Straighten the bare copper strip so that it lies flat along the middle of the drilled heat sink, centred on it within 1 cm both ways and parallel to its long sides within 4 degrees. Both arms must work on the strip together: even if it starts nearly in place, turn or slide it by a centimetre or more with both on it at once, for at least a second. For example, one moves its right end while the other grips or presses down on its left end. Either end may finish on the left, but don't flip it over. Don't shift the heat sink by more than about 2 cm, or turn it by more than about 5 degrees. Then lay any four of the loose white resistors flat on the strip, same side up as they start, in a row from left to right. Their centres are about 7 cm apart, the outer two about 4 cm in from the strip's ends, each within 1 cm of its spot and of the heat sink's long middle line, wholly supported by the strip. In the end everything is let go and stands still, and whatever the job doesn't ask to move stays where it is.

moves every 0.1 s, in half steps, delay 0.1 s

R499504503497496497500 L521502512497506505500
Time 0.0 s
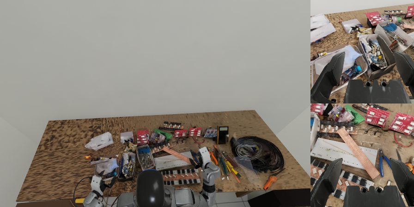C548 R557736347465558574592504540084e564734286 L421740324534528590594491467084e437748262

R497510503494494494500 L541506523494514508500
R495516506491490490494 L561508535493522513495
R496516508490488488494 L571508541493526517495e478488503
R497516509490486487500e519472500 L574506544493526517500e469486510
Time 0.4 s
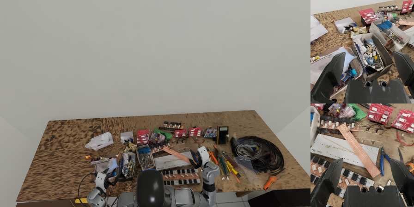C548 R557739348465564568590502544079e565732286 L431742330542535584590497457080e435747264

R497516511489486485495e521468500 L580506542492528515495
R490518509488484487495 L581508544492526513500
R492520509488486489500 L578508543492526515500
R492520509488486489495 L576512541490526516500
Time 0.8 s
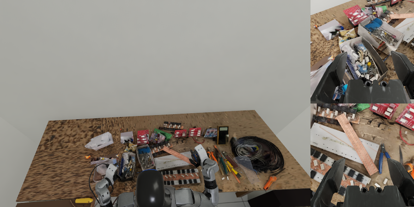C548 R556742349465571561586499551074e568728287 L443743337551542575583501444075e430746269

R495518510488484487495 L573512540490526516500
R495518510488484487500 L571514541489526518500
R497520509488486487495 L571514539489524518493
R497522509490486487495 L571516539489524518493
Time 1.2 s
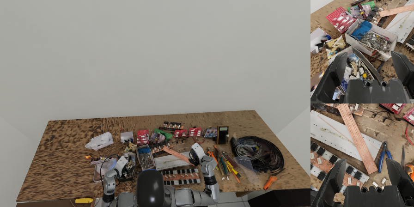C548 R555746350465579551581498559068e569725290 L456744344558550564572506431073e426744282

R497520511489486485500e509474516 L571518539488522516500
R499520511489486485500e508472518 L569522539488522516495
R495522510488486487500 L568524537487524519500
R493524511488486489500 L566526536489522518500
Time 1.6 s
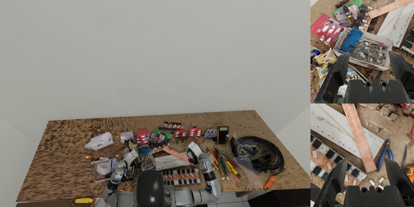C548 R555751351468585541575496566065e570722293 L469747351562560551559507420065e427740297

R497526511488486487500 L567528534489524518500
R499526511489486485500 L567530534491524518500
R503526510489486485500 L558526532493522517500
R504526511488486483500 L558530530493524517500
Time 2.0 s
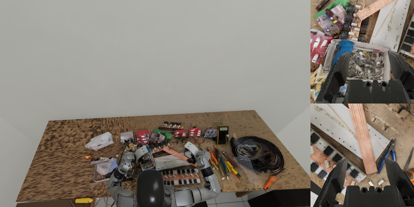C548 R553756352471590531569497573065e569720298 L482752355563569537545506411065e432736309

R504528513488486483500 L561532529493526519500
R504526511491488484500 L556528524495524516500
R501528510489486485500 L554532525497524516500
R500528513489486485500 L556534526497526516500
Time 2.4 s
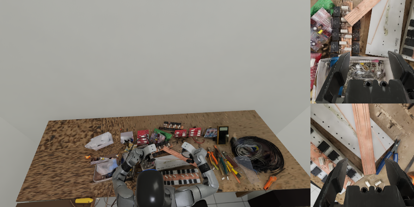C548 R553762354477595522562497578065e567719302 L491759358560577523531504405065e439733317

R500526513490486487500 L553528528498522515500
R503524510491488486500e489490526 L548524525498522515500
R503518510494490487500e492488521 L539520524498518513500
R501514510495492491500 L534516523499516511500
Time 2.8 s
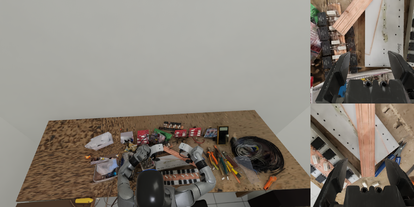C548 R553767355484598513555498583065e565719307 L501766361556582510517501401065e448730322

R499512509494494495500 L529510520500514508500
R497506511497494497500 L525502519504512507500
R499498511 L516494518506508505500
R502496512503498495500 L516492516505506503500
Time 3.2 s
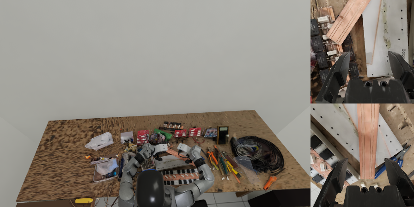C548 R552770355486599508552500585065e564719309 L505770362552585505510499401065e455727325

R500496513 L517490516505508503500
R500494513503498497500 L516490516505506503500
R502494512 L515488514505506503500
R500494515503498497500 L515488514505506503500
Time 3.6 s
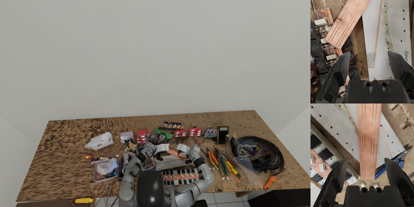C548 R552771355487599507552500586065e563719310 L506772362551586502508498400065e459726325

R498494515e497488511 L514486517507506502500
R500492515503496497500e497486511 L513488515507506502500
R497494509 L510486513506504500500
R497494509 L507484515506502500500
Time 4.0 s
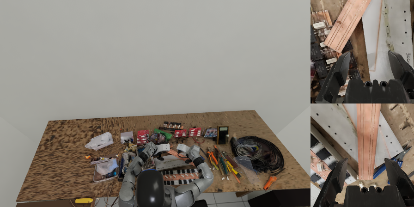C548 R553771355489599506550500587065e563718311 L508773363550587501506497400065e462725325

R497490511 L508480512506504500500
R497488511 L508480512506502500500
R499490509 L507480510506504500500
R500494506 L507480510506502500500
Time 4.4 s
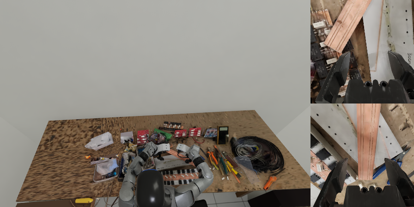C548 R552771356489599507550500587065e563718311 L508772364550587501505498400065e463724326

R499496504 L507484508
L504492505
L503496503
L501498502
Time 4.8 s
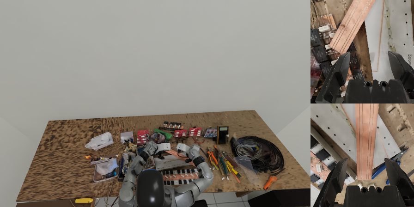C548 R552770356488599508550499587065e563718311 L509771364550587502504500400065e463723326

hold
hold
hold
R501510497500500500495
R502520493500502500495
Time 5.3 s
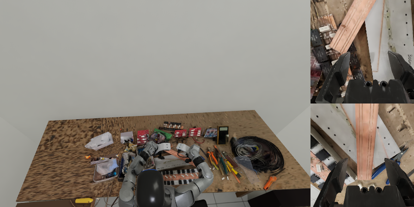C548 R552770356489599508550499587063e563718311 L509770364550587502505500400065e463723326

R501530491498502501494
R499532490498500501494
R500530494
R502526493
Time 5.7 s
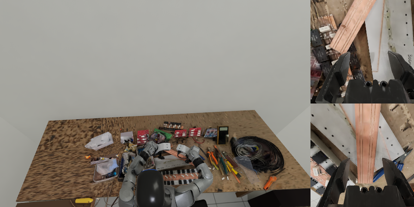C548 R552775355489599508550498586056e563720310 L509770364550587502505500400065e463723326

R500522494
R502516493
R500516494
R501518496
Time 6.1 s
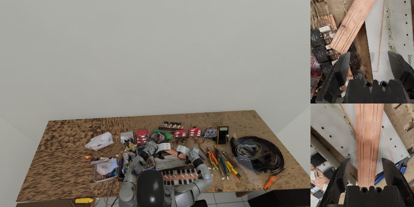C548 R553777355489599509550498586056e562721310 L509770364550587502505500400065e463723326

R501520496
R502520493
R502518493497500499495
R500516494497500499495
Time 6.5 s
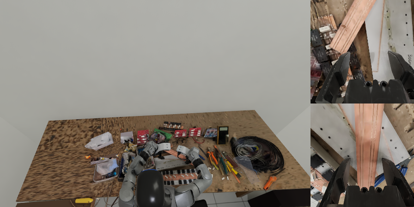C548 R552777356488599509550498586054e562721310 L509770364550587502505500400065e463723326

R500518492497500499494
R500518492497500499494
R500516492497500499494
R501516489497500497494
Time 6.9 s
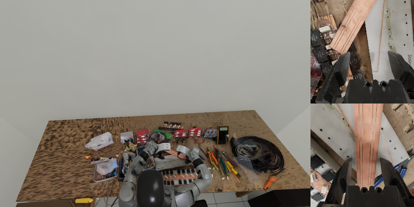C548 R552777356487599509551498586046e562721310 L509770364550587502505500400065e463723326

R501518489497500497494
R503518489497500497494
R503518491497500497494
R503518491497500497494
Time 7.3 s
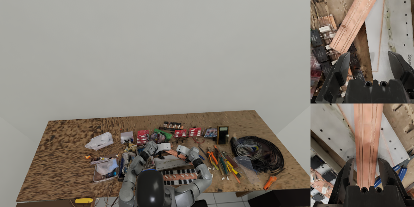C548 R552777356487599509551498586039e562721310 L509770364550587502505500400065e463723326

R503518491495500497494
R503518489497498497494
R503518489497498497494
R503516489497498497495
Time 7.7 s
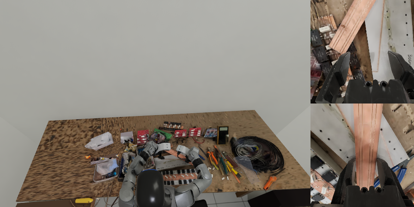C548 R552777356487599509551498586037e562721310 L509770364550587502505500400065e463723326

R505518488495500497495
R505518488495500497507
R503518489
R503518489
